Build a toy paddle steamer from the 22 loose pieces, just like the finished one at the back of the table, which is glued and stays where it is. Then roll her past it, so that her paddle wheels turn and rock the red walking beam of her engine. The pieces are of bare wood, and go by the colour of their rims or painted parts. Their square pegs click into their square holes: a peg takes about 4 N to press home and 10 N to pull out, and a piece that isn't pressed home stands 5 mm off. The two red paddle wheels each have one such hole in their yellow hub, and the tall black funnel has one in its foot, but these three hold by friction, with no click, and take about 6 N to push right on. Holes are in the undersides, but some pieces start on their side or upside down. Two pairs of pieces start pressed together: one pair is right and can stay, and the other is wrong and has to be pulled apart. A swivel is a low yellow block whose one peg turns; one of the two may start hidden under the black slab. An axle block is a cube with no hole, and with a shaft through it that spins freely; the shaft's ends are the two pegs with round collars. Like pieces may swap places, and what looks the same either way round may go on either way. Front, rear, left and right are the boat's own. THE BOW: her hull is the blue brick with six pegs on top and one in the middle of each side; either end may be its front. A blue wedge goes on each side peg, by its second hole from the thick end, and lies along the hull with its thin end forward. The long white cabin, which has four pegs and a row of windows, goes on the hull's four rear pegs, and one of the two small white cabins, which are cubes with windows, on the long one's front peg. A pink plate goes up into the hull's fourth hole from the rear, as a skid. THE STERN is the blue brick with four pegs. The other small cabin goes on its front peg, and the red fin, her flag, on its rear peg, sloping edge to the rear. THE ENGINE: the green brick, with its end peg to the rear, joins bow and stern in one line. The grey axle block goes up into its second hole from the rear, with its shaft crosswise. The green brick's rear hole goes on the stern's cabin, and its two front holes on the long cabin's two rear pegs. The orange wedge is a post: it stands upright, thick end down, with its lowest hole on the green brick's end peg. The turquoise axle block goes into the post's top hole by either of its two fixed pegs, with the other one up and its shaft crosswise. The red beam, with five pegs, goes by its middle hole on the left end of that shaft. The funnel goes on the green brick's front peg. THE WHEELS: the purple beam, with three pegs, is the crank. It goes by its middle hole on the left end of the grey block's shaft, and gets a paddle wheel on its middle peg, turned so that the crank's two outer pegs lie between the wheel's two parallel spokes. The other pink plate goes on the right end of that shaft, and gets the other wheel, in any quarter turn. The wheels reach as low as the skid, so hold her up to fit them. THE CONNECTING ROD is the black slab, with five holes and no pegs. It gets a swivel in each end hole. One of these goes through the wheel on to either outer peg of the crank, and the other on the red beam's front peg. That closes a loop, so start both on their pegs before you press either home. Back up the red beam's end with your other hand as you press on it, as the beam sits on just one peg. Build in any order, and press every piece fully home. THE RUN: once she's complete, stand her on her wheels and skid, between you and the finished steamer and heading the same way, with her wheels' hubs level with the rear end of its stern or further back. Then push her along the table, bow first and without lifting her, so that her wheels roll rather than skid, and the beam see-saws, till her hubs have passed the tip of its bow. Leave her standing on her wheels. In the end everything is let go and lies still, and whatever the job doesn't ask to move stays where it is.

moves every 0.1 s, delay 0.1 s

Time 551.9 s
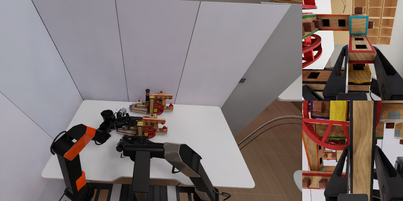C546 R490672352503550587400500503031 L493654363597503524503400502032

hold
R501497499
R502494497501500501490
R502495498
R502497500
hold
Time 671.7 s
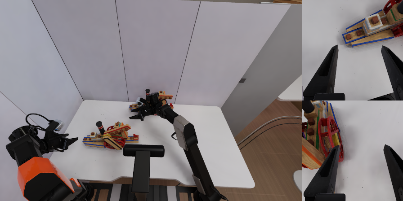C546 R472662378408540503511517598060 L403655334522571567596498471059

L498499501
L498499501
L498499501
hold
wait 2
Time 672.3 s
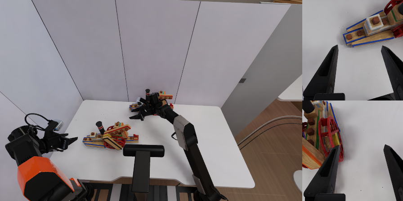C546 R472662378408540503511517598060 L403654334522571567596497471059

hold
hold
hold
hold
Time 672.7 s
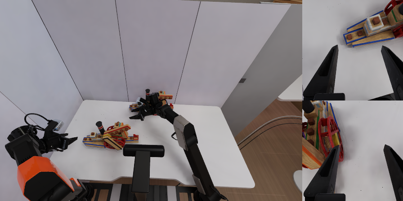C546 R472662378408540503511517598060 L403654334522571567596497472059

hold
hold
hold
hold
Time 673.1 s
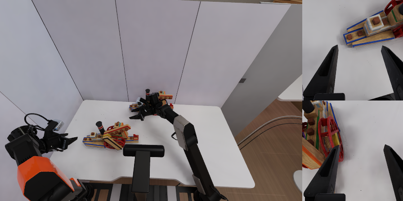C546 R472662378408540503511517598060 L403654334522571567596497472059

hold
hold
hold
hold
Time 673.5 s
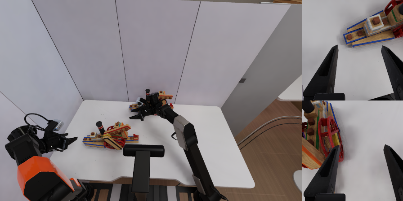C546 R472662378408540503511517598060 L403654334522571567596497472059

done
